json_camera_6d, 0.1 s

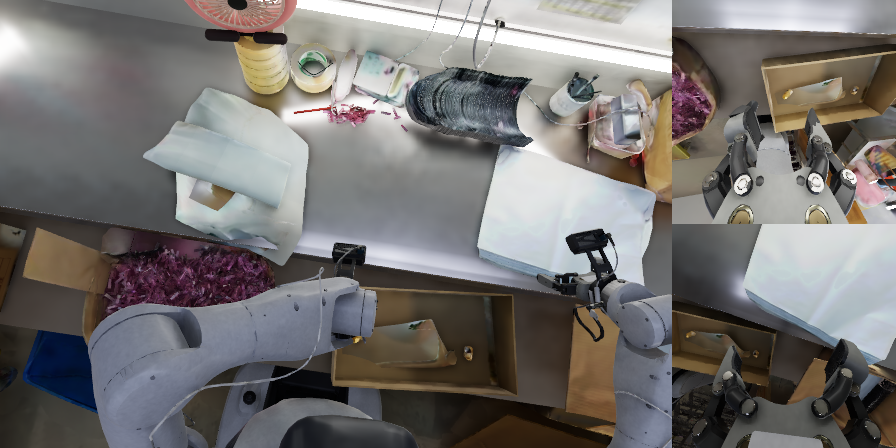R 509 105 920, -14 -24 96, 98 -19 10, 120. L 41 169 928, 10 10 99, 99 9 -11, 60. Camera 1071, 6 -19 -98
{"right": {"position": [0.509, 0.105, 0.920], "rotation": [-0.161, -0.953, -0.258, 0.977, -0.191, 0.096], "gripper": 0.120}, "left": {"position": [0.041, 0.169, 0.928], "rotation": [0.100, -0.991, 0.086, 0.990, 0.090, -0.112], "gripper": 0.060}}

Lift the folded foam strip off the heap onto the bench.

{"right": {"position": [0.509, 0.105, 0.920], "rotation": [-0.161, -0.953, -0.256, 0.977, -0.191, 0.096], "gripper": 0.121}, "left": {"position": [0.014, 0.143, 0.927], "rotation": [0.067, -0.996, 0.061, 0.994, 0.061, -0.091], "gripper": 0.060}}
